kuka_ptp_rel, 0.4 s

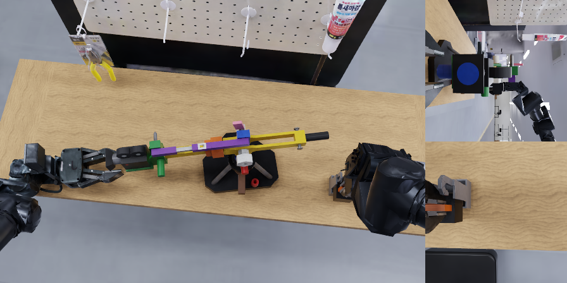R joints -97 -57 117 -112 158 -50 -51, 424 -288 204, 0 1 -100, -100 1 0, 8. L joints -29 50 -64 -58 73 -44 -76, 415 243 231, 18 -98 5, -98 -18 -1, 33. Camera 136 -7 1164, 36 4 -93, 11 -99 0

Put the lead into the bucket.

R: PTP_REL {A1 -0.27, A2 0.12, A3 0.50, A4 0.51, A5 0.61, A6 1.28, A7 -0.36}
R: GRIP(0.0)
L: GRIP(32.7)
